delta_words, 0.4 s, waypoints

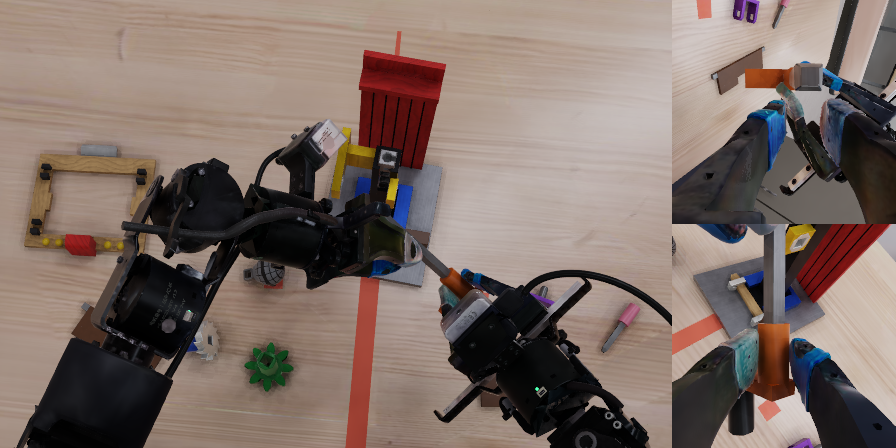R 109 766 210, -45 46 77, 69 -38 62, 16. L 59 735 227, 84 54 -3, 55 -84 1, 19. Camera 909, 0 94 33, 100 0 0

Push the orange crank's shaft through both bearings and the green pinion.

R right 2 away 2 ccw 1 tipright 2 close 16 L left 13 up 7 tipaway 2 ccw 1 tipleft 1 open 1
